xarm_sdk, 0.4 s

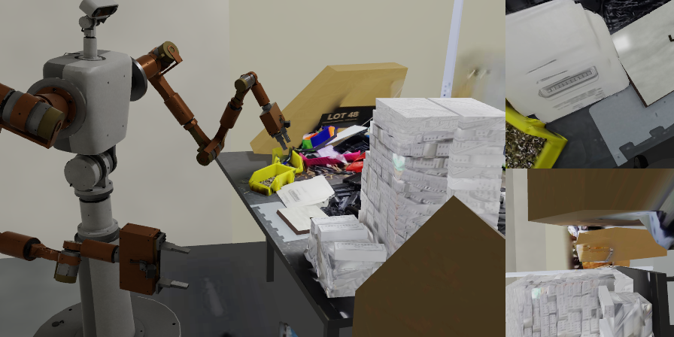R 492 -475 231, 100 -3 -8, -8 0 -100, 84. L 582 466 253, 48 1 -88, 2 -100 0, 84. Base. Camera 881 -1510 876, -20 92 -34, 98 21 0
right.set_servo_cartesian([491.6, -475.3, 230.9, -94.8, -0.4, -91.6])
right.set_gripper_position(848)
left.set_servo_cartesian([581.7, 465.7, 252.8, -179.7, -28.9, 1.1])
left.set_gripper_position(849)
base.move(0.0, 0.0, 0.0)

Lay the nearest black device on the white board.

right.set_servo_cartesian([491.6, -475.5, 230.7, -94.8, -0.4, -91.6])
left.set_servo_cartesian([581.7, 465.9, 252.8, -179.8, -29.0, 1.2])
base.move(19.3, -6.1, -2.2)
